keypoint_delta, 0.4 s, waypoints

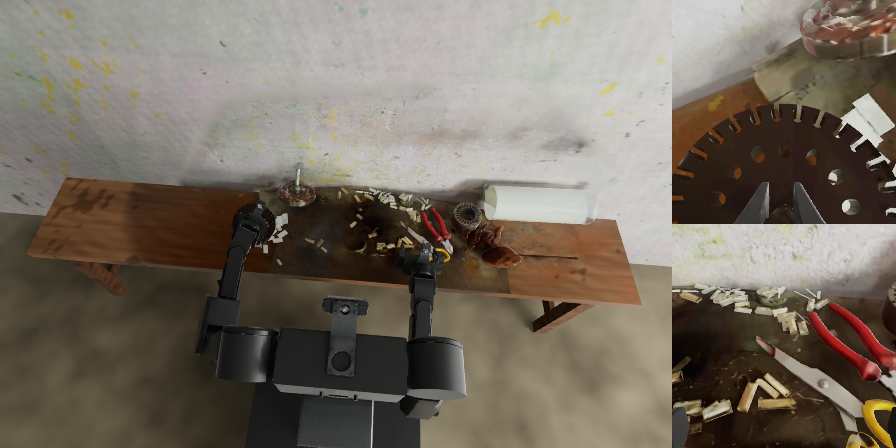R 287 1193 589, 9 37 92, 99 1 -10, 99. L -264 1198 715, 4 60 80, 90 33 -29, 12. Camera 1327, 1 87 50, 100 -1 0

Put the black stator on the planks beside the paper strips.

L444468533469474521489481508
